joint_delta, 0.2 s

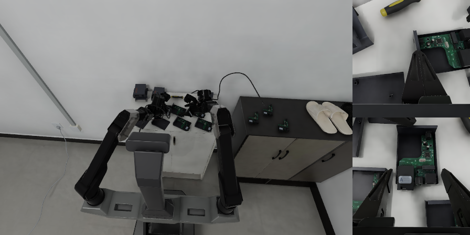R joints 13 140 -107 14 39 -39, 515 -100 41, 33 74 -58, 91 -41 0, 69. L joints -33 144 -106 -8 1 1, 540 -10 36, 71 -45 -55, -53 -85 0, 0. Camera -218 -93 934, 60 3 -80, 6 -100 0

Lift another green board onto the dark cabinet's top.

R506517508480493501501
